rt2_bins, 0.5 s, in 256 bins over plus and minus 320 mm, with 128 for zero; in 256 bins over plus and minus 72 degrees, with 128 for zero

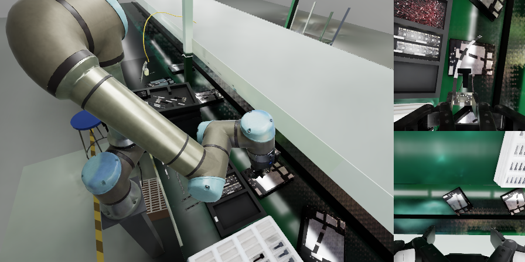R 373 -470 546, 48 -1 -88, 1 100 0, 88. L 516 233 252, 38 1 -92, 92 11 38, 33. Camera 148 10 830, 28 64 -72, 91 -41 0

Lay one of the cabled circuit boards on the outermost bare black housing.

0 128 128 128 128 128 128 0 151 81 108 143 122 99 254
